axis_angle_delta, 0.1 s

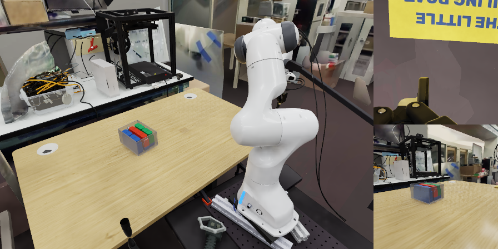R 393 -576 65, 2 -3 -100, 99 11 1, 75. Camera -309 514 693, 70 -46 -55, -55 -84 0

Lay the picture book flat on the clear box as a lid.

position: 0.2 0.1 -0.7; rotation: 0.72 0.41 -0.56 2.6; gripper: 7.5
